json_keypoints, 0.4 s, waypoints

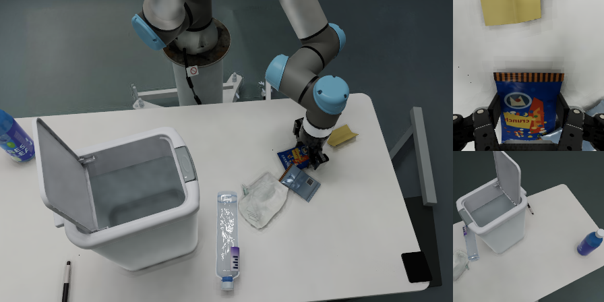R 305 473 7, 0 0 -100, 72 69 0, 66. Camera 849 441 979, -43 -16 -89, -37 93 1
{"arm": {"points": [304.1, 473.6, 127.0, 273.6, 443.5, 6.9, 335.5, 502.9, 7.0]}}

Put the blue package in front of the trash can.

{"arm": {"points": [297.8, 464.5, 130.9, 282.0, 448.4, 10.9, 314.6, 479.7, 10.9]}}
